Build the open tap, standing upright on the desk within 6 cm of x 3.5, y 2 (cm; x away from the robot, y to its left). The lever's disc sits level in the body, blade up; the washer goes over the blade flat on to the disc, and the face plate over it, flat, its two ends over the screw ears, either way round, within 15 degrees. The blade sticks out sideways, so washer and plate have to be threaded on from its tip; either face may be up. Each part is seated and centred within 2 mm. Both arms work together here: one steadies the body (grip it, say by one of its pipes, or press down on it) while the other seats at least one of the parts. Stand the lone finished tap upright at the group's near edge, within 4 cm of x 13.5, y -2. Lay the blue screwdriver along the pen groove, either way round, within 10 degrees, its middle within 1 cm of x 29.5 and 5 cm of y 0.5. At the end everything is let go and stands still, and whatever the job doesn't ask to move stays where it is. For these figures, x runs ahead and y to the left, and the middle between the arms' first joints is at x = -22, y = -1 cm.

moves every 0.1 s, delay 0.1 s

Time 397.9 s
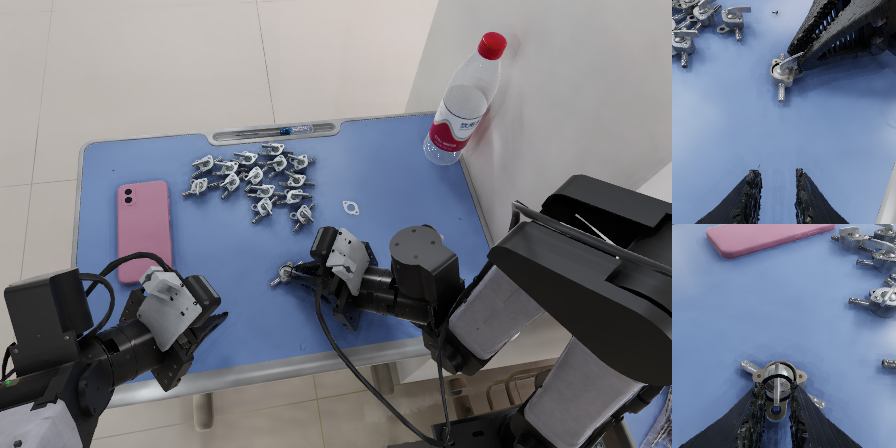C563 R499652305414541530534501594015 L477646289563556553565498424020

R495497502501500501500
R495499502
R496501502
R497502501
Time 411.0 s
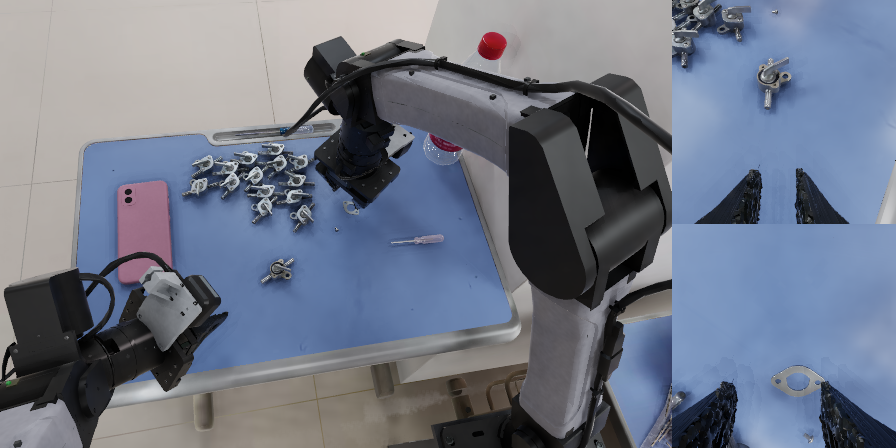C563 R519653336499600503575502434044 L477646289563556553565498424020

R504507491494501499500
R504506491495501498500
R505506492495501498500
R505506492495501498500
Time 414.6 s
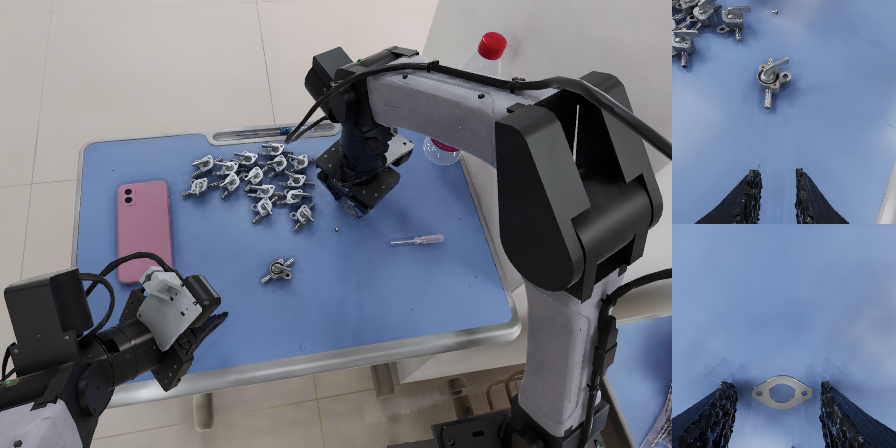C563 R520656334501600498575498434044 L477646289563556553565498424020

R501505500
R501505500
R501503499
R501503499
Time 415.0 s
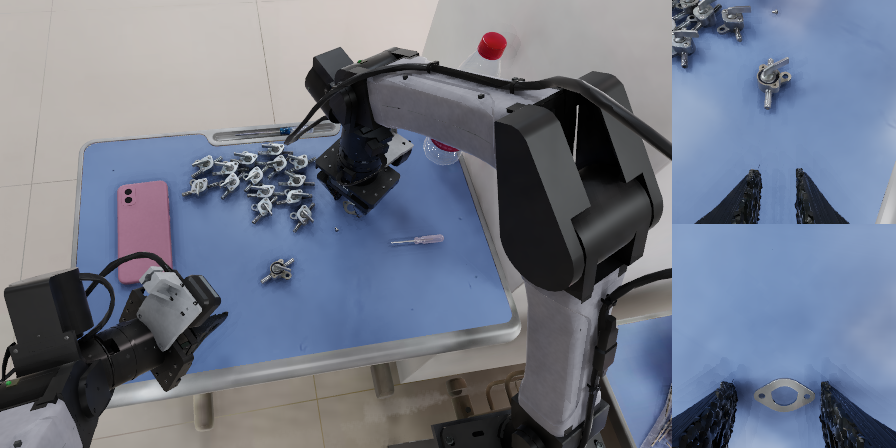C563 R520656335501600498576498435044 L477646289563556553565498424020

R501503499
R501503499500500500495
R501503499500500500495
R501503499500500500494
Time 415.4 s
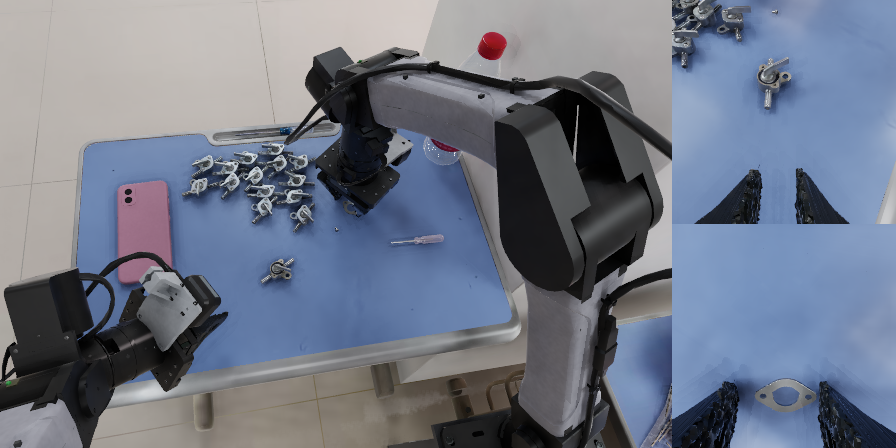C563 R519656335500600499576499435041 L477646289563556553565498424020

R502503497499500499494
R502503497499500499494
R503503496499500499494
R504503496499500498494
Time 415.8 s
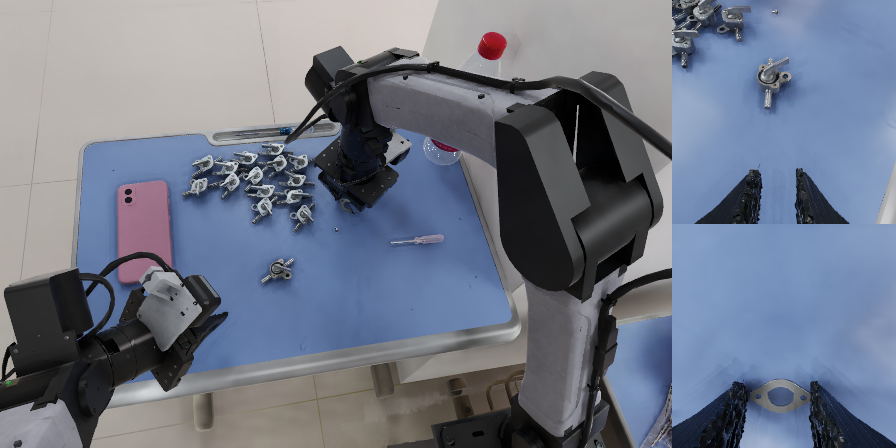C563 R519657335499600499576500435033 L477646289563556553565498424020

R504503496499501498494
R504503496499501498494
R504503496499500498495
R504503496499500498495
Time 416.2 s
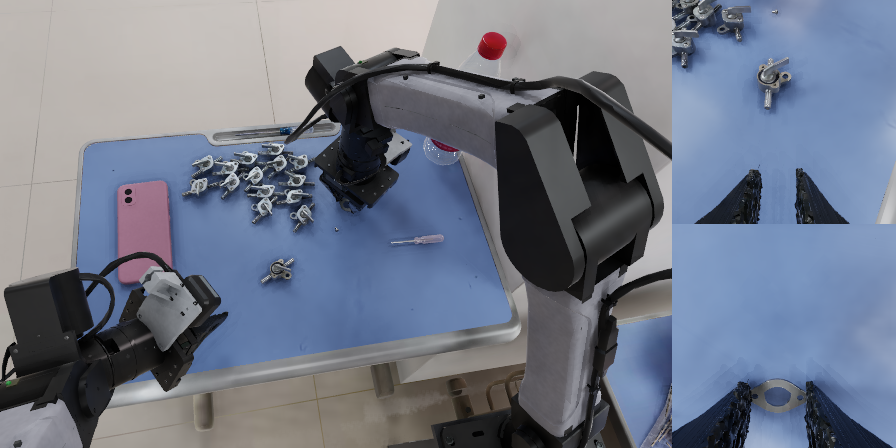C563 R519657335499600499576500435030 L477646289563556553565498424020

R503503496499500498507
R503503496
R504503496
R504503496
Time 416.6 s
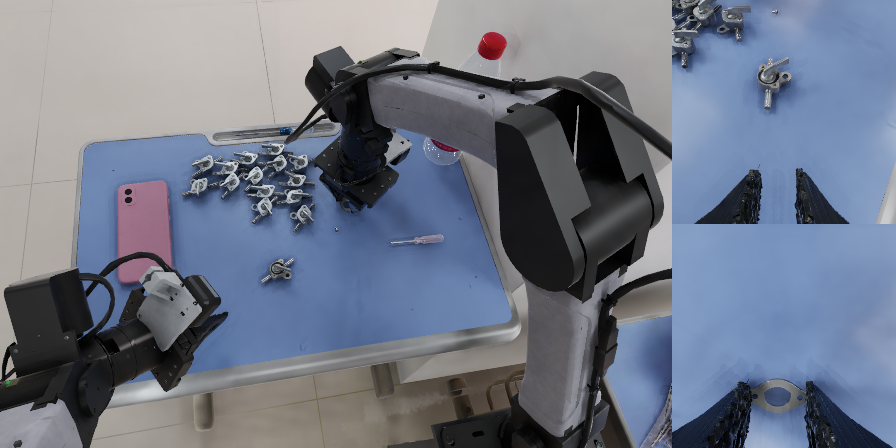C563 R519657335499600499576500435030 L477646289563556553565498424020

R503503496
R504503496
R503503496
R504503496
R505496494498500498500
R507490492497500497500
R506477493499497496500
R506464494501493494500
R501460494508484492500
R493457499517476492500
R488460496523469492500
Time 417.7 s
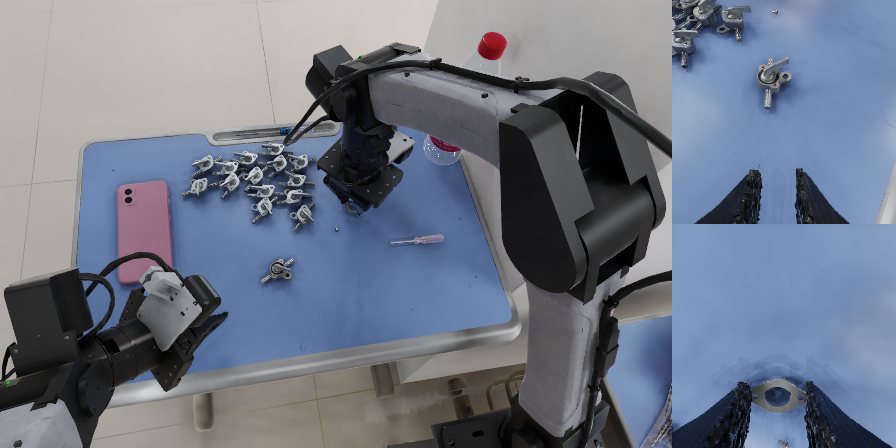C563 R521654334504600499580496441030 L477646289563556553565498424020

R484467492525464492500
R484474493527463494500
R483475497529463496500
R481473499531464499500
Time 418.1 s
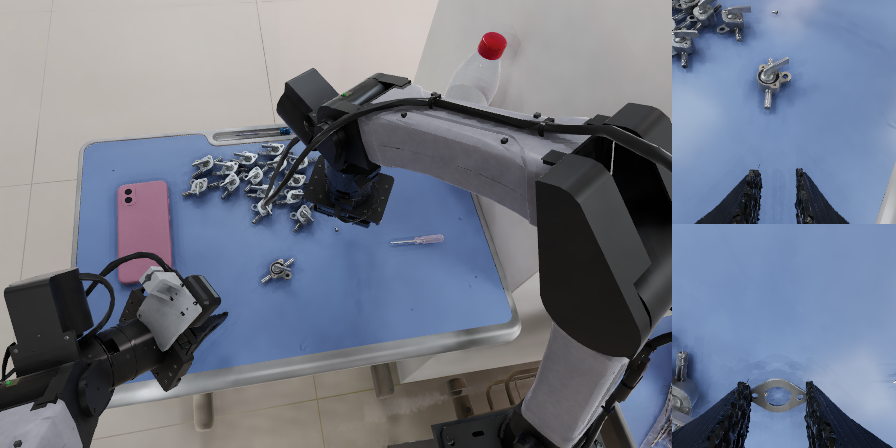C563 R518650326509598517596496472030 L477646289563556553565498424020

R476469501533463502500
R473468502533463506500
R472467502533463508500
R470466501532463511500
